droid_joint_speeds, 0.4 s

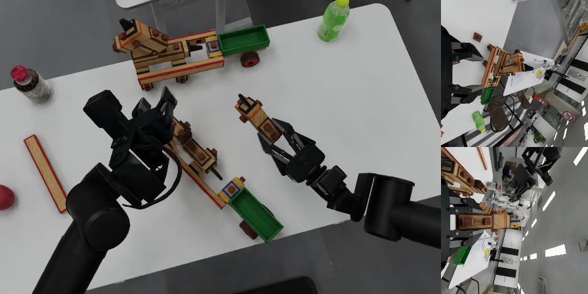R joints -32 -53 80 -97 -33 -33 -31, 477 -118 230, 85 52 10, 50 -85 18, 31. L joints -32 35 -40 -106 92 19 50, 586 92 266, 82 -25 -51, 2 -89 46, 50. Camera 239 46 1045, 27 -7 -96, -25 -97 0

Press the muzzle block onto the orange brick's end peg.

[0.06, 0.02, 0.01, 0.12, -0.50, -0.34, 0.51, 1.00, 0.04, 0.22, -0.16, 0.17, -0.46, -0.01, -0.49, 0.53]
